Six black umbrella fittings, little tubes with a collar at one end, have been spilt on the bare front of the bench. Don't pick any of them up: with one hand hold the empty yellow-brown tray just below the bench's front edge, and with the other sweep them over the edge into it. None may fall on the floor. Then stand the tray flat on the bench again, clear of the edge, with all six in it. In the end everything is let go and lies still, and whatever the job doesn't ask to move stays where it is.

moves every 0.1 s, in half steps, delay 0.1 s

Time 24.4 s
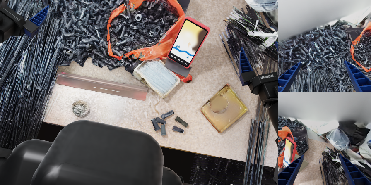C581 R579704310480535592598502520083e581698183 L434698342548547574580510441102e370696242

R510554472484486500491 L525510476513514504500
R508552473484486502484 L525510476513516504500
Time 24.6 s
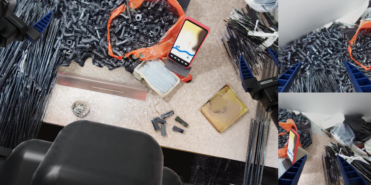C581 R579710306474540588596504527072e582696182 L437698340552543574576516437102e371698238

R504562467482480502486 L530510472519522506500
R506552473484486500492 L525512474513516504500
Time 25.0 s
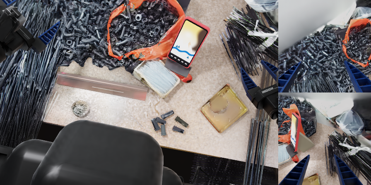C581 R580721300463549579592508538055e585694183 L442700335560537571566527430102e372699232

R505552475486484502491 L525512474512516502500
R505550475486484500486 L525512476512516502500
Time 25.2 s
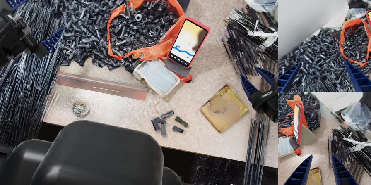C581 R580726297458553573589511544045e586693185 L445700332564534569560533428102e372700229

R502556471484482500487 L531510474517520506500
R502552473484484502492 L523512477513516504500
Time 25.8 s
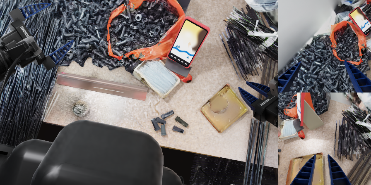C581 R580740290447562558581518555027e589692191 L452702326574527562546547425102e373700225

R503526490494494499500 L509504491504506501500e496496499
R501520492496496501500 L507504495502504500500
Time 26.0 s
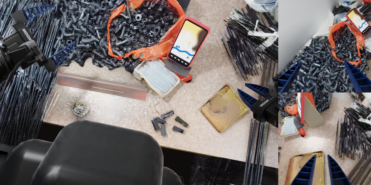C581 R580743289446563556580519557027e591690191 L453703325575526561544549425102e373700224

R501512496498498500500 L507504493502504502500
R499512496496498501500e509488505 L505502495502504502500
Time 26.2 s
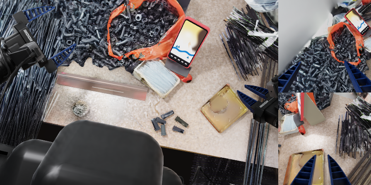C581 R580744289445563555579519558027e591690192 L454703324576526560542550425102e372700224

R499512496e511484505 L505502495504504499500
R501512496498496498500 L505502495502504500500
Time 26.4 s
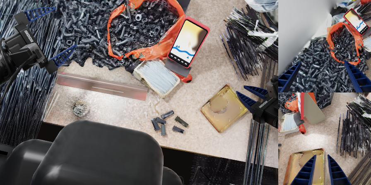C581 R580746288445564554579520558027e592689192 L455703324577525559541552425102e372700224

R501514494 L505502495502504500500
R501510496498498500500 L505502495
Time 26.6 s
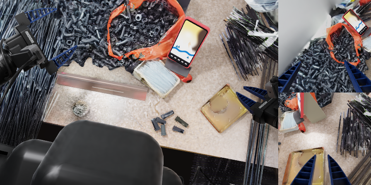C581 R580747288444564553578520559027e592688193 L455703323577525558540552425102e373700224

R500506498
hold
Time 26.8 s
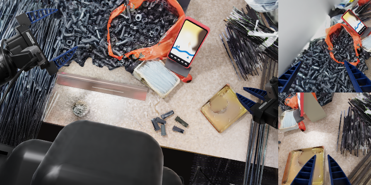C581 R580748287444565552578520559027e592688193 L455704323578525558539553425102e373700224

hold
hold
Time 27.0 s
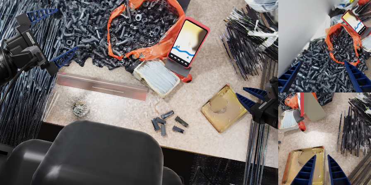C581 R580748287444565552578520559027e592688193 L456704323578525558539553425102e373700224

R500506498
R501510496
R501510496500502500500
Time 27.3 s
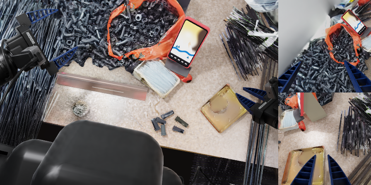C581 R580748287444565552578520559027e592689193 L456704323578525558539553425102e373700224

R501510494
R501512492498502500500
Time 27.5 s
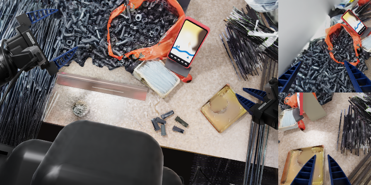C581 R580749287444565552578520559027e592689193 L456704323578525558539553425102e373700224

R501510494e503492494
R501512496e503492495
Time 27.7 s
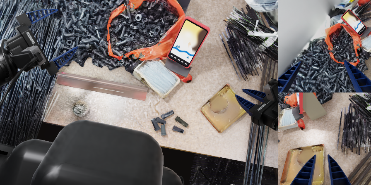C581 R580750286444565552578520559027e592689192 L456704323578525558539553425102e373700224

R501516494500502500500
R501512496
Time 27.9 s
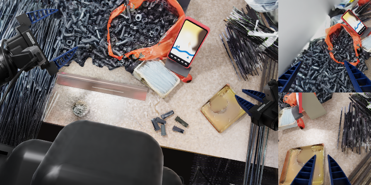C581 R580751286444565552579520558027e592688192 L456704323578525558539553425102e373700224

R499512496
R500514498
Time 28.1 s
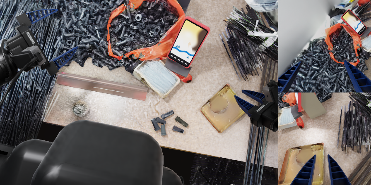C581 R580752286445564553579520558027e592689192 L456704323578525558539553425102e373700224

R500512498
R500510502
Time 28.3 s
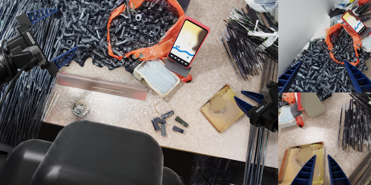C581 R580753285445565553579521558027e592689192 L456704323578525558539553425102e373700224

R502512502
R500512500
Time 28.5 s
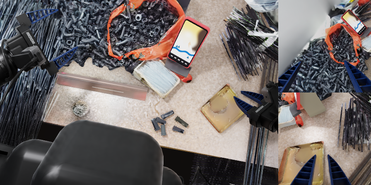C581 R580754286445565553579520558027e591690192 L456704323578525558539553425102e373700224

R500510500
R500508502
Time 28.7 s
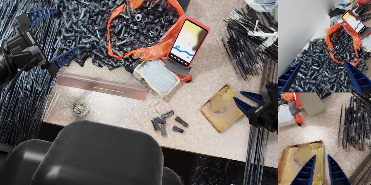C581 R580755285445565553579521558027e591690193 L456704323578525558539553425102e373700224

R502508502
R500508500
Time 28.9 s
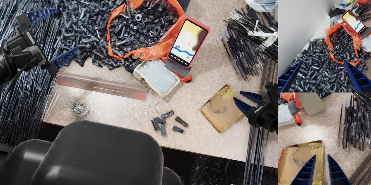C581 R580756286445564553579521558027e591691193 L456704323578525558539553425102e373700224

R500508500
R500508500
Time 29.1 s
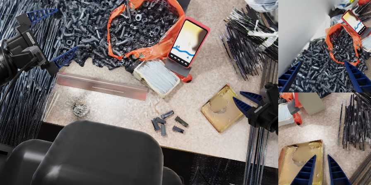C581 R580757286445564553579521558027e591691193 L456704323578525558539553425102e373700224

R500508502
R500508502
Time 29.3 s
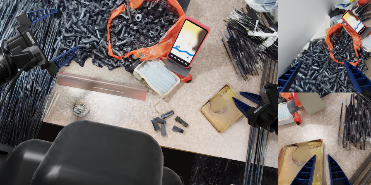C581 R580757285445565553579521558027e591691193 L456704323578525558539553425102e373700224

R500506500500500500473
R502502500500500500473
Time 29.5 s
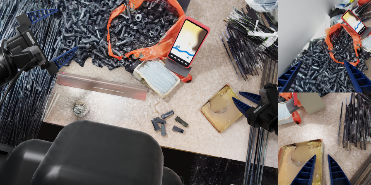C581 R580758286444564553579521558021e591692193 L456704323578525558539553425102e373700224

R502502500500500500486
hold
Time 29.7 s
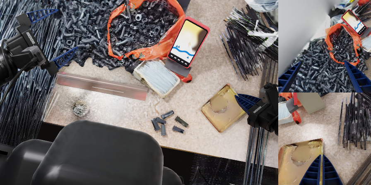C581 R580758286444564552579521558004e590692193 L456704323578525558539553425102e373700224

R500500500
hold
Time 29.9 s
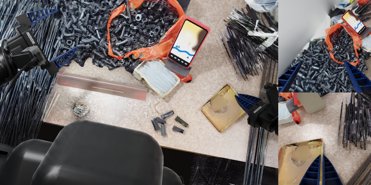C581 R580758286444564553579521558004e591692193 L456704323578525558539553425102e373700224

R500496500
R500490500
R500484500
R502484502
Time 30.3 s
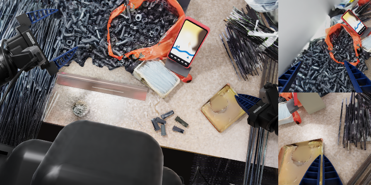C581 R580758286444565552579521558004e591691193 L456704323578525558539553425102e373700224

R500484500
R500484500
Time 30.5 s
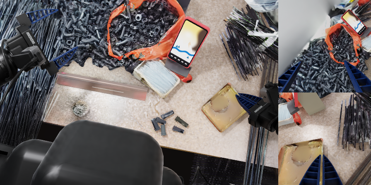C581 R580756286445565552579521558004e591691193 L456704323578525558539553425102e373700224

R500482500
R500482500
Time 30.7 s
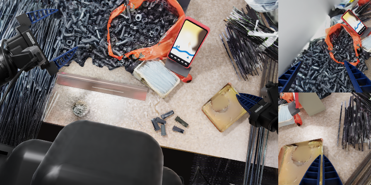C581 R580755286445565553579521558004e591690193 L456704323578525558539553425102e373700224

R498482498
R498482498
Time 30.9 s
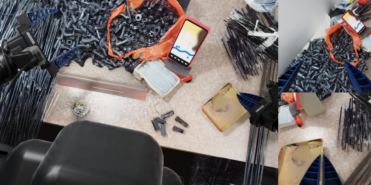C581 R580754286445565553579521558004e592689192 L456704323578525558539553425102e373700224

R500486500
R500492500
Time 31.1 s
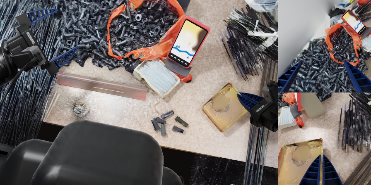C581 R580752286445565553579520558004e592689192 L456704323578525558539553425102e373700224

R500494500e506490497
R500494500e506490497
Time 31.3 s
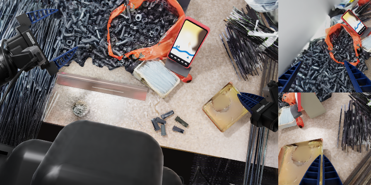C581 R580752286445565553579520558004e592688192 L456704323578525558539553425102e373700224

hold
hold
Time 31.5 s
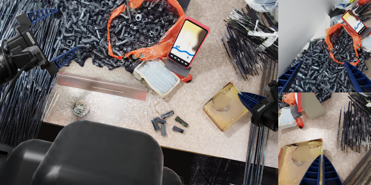C581 R581752286445565553579520558004e593688192 L456704323578525558539553425102e373700224

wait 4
R487492496498504500497 L505502495504504501500
R475484493494508501497 L513504488506508503500
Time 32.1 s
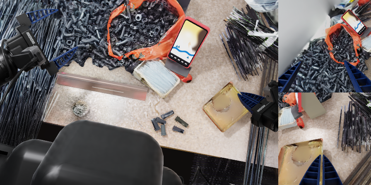C581 R580751286445565553579521557004e593687191 L456704322578524557538554425102e373700224

R454480490492510499497 L521508479508512503500
R440478488490514499497 L528512472513516504500
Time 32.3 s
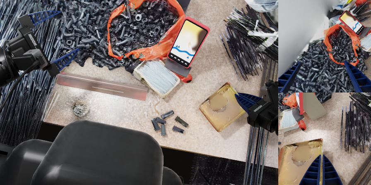C581 R577749285447566553581523553004e593685188 L458704321580524555535557425102e373701224

R442480486492510501497 L525512476512514502500
R441488484492510501497 L523510477510514503500
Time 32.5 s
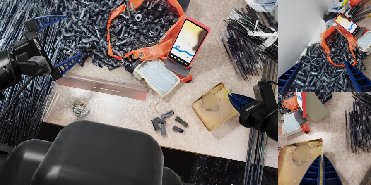C581 R570747284449568553584525548004e592683185 L460705318583522552530561427102e374702223

R435494485490514501497 L527510474513516504500
R427494482488514502497 L529510474515516504500
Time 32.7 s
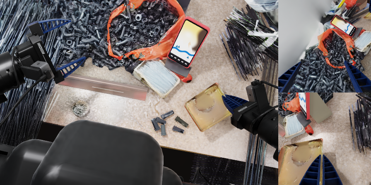C581 R565746283452569554586527543004e592681182 L463706316585521548525565428102e375703223

R427494482494514501497 L534512469515518504500
R425494482502516502497 L538514465517522506500
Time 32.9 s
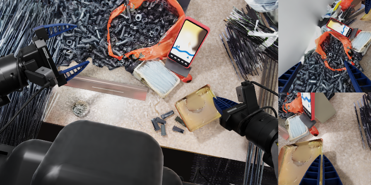C581 R558746281455571554589529536004e592678180 L466707313587520544519570431102e377704223

R446498485503510504497e476514469 L527510476513516504500
R458498490515510504497e455528454 L527510474513516504500
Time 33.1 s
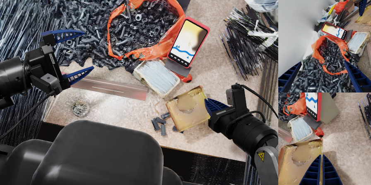C581 R552745280458571557590529532004e590679176 L470708309590519539513574434102e378706223

R465498497526518500497 L536512465519522506500
R454498490529520504497 L543514458521524505500
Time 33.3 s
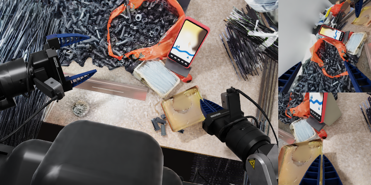C581 R549745280461566564592526530004e585681171 L473710306592519534507578438102e379707224

R454498490531518506497 L545514460521524507500
R462502473525522505497 L545516460519526507500
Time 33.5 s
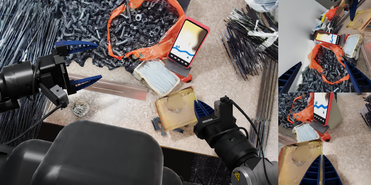C581 R544745279464558573593523527004e576684164 L477711302594519528500583444102e380708225

R468508454519524504497 L543516460521526507500
R476508439510524503497 L538514465519522506500
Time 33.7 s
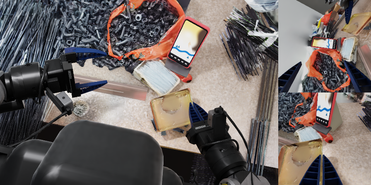C581 R541744277470551581595521522004e567684157 L482713298596520520492587451102e381710227

R482514426501524504497 L534512467517518506500
R487510431498520502497 L528510472515516504500
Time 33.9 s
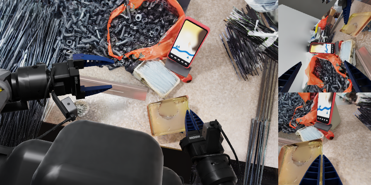C581 R539745270477548585597521515004e560679151 L485714294597521514487590458102e382711229

R486510429496520503497 L528508472513518504500
R486510427496520503497 L529510474513518504500
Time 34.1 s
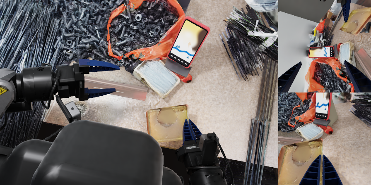C581 R538746264483547586597522507004e557673147 L488715291597521510483592464102e383711231

R484512425496520503497 L527510474515516506500
R486516423496518501497 L529512474515516506500
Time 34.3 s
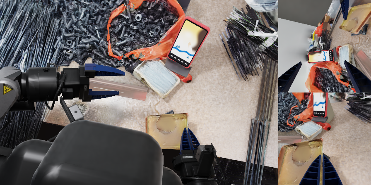C581 R537746257489547587598522500004e556667146 L491716288597523505480593469102e384712233

R483516422496520501497 L530512472517518504500
R483516422496520503497 L530512472515518504500
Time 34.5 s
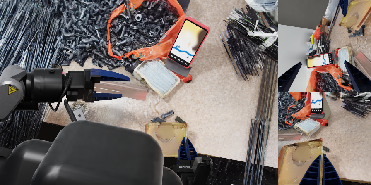C581 R537747250496548588597522493004e556662145 L494717286597525501476594476102e385713235

R484518424496518503497 L537520477513516504500
R486522425496516501497 L546526480513516504500
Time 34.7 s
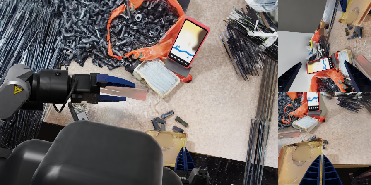C581 R535748243502548588596522486004e555660144 L497719283596526496474595483102e387714238

R487522435496514501497 L542524484511514505500
R489532449494510501497 L547528488511512505500
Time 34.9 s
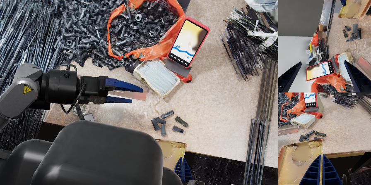C581 R534750236507549587596522480004e553659144 L502722281596528492471595488102e389715241

R490542459492504501497 L555536489513512504500
R494538471494502501497 L551532487510512503500
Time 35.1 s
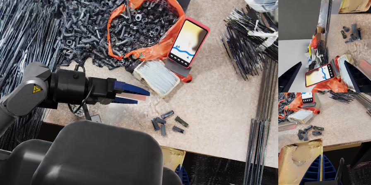C581 R533754230509551585595522477004e552659143 L507725280595530490469595494102e393717243

R498532488 L541526490506510501500
R498526500 L535524493506508501500
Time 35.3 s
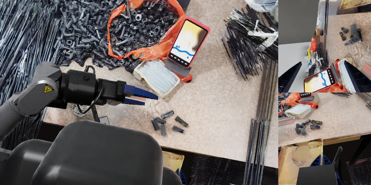C581 R533757228509553584595522476004e551661143 L512728279594531487468595498102e396718246

R499522506 L532522496506506503500
R499520504 L526516497504506501500
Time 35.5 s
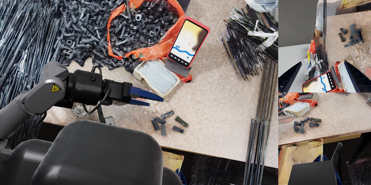C581 R533760228510553584595522476004e550663143 L515730278594532485468595501102e399719247

R501516504 L520512497502504502500
R500512502 L514510498502502502500
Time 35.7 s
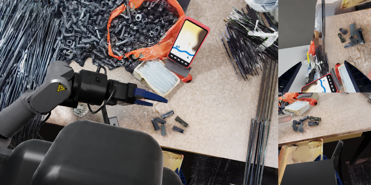C581 R533761228509553584595522476004e550665143 L518732278593533484467594503102e401720249

R499510504 L512508496
R499510504 L510508499502504500500
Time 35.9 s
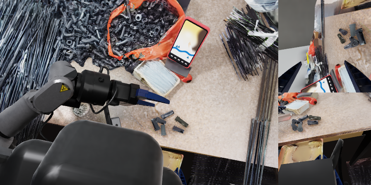C581 R533762228509553584595522476004e550666144 L519733277593533484467594504102e402720249

R501508506 L510508499
R501508504 L510508499502502502500
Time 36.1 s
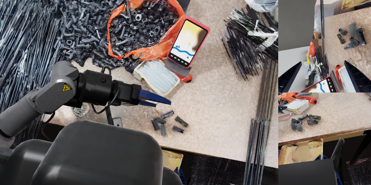C581 R533763229509553584595522476004e550666144 L520733277593533483467594505102e403720250

R501508504 L510508497
R501508504 L508506499
